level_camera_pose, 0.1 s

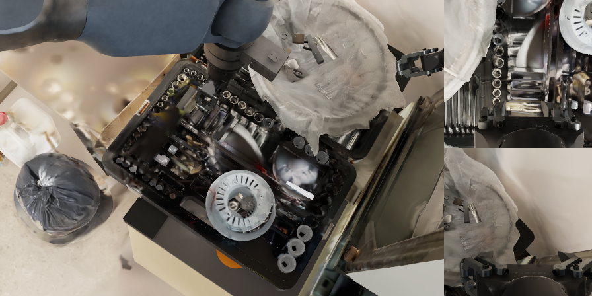R 456 639 417, 24 84 49, 92 -36 17, 103. L 105 820 393, 1 100 0, -52 0 -85, 59. Camera 870, 14 93 34, 99 -15 0
R614660354524584549592464517103 L526705348501600500448500415059

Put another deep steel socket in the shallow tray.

L527707348501600500447501415045
